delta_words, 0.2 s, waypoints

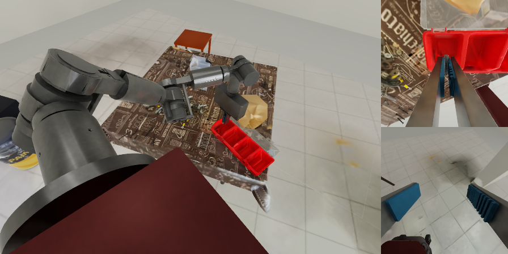R 660 655 -56, 59 68 43, 59 0 -81, 74. L 164 651 537, 0 100 0, 59 0 -81, 5. Base. Head 52 53. Camera 747, 0 79 61, 100 0 0

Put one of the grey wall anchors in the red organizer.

R up 1 tipaway 0 L right 2 down 5 away 2 tipaway 0 close 5 E500500
